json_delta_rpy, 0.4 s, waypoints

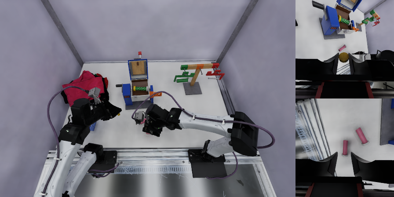R 135 0 93, 8 51 -85, 99 -15 0, 46. L 202 183 218, 72 -52 -46, -16 -77 62, 33. Camera -114 14 860, 51 1 -86, -1 -100 -2

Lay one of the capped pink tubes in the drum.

{"right": {"position": {"x": 2.8, "y": -8.3, "z": -17.4}, "rotation": {"roll": -2.1, "pitch": 0.4, "yaw": -3.1}}, "left": {"position": {"x": -0.2, "y": -0.1, "z": -0.3}, "grip": 0.00}}
